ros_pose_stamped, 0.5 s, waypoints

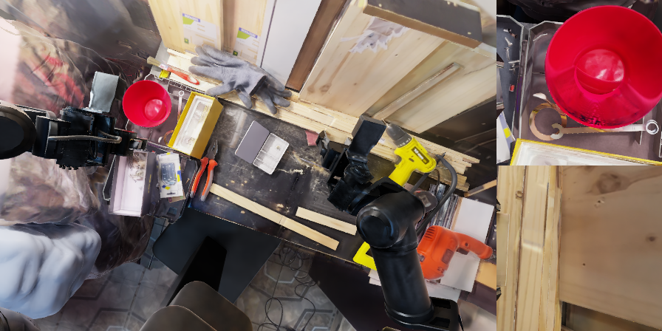R 504 -8 84, 56 22 -80, 37 -93 0, 64. L 166 407 121, 7 4 -100, 41 -91 -1, 30. Camera 291 137 718, 1 0 -100, 61 -79 1
right_pose: {position: {x: 0.5043, y: -0.0085, z: 0.0841}, orientation: {x: -0.931, y: -0.177, z: -0.313, w: 0.059}}
right_gripper: {position: 0.0641}
left_pose: {position: {x: 0.1664, y: 0.4073, z: 0.1212}, orientation: {x: -0.977, y: -0.211, z: -0.039, w: 0.011}}
left_gripper: {position: 0.0301}

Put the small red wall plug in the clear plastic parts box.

right_pose: {position: {x: 0.5031, y: -0.0077, z: 0.0836}, orientation: {x: -0.932, y: -0.178, z: -0.310, w: 0.060}}
right_gripper: {position: 0.0534}
left_pose: {position: {x: 0.1660, y: 0.4082, z: 0.1210}, orientation: {x: -0.977, y: -0.211, z: -0.039, w: 0.013}}
left_gripper: {position: 0.0299}
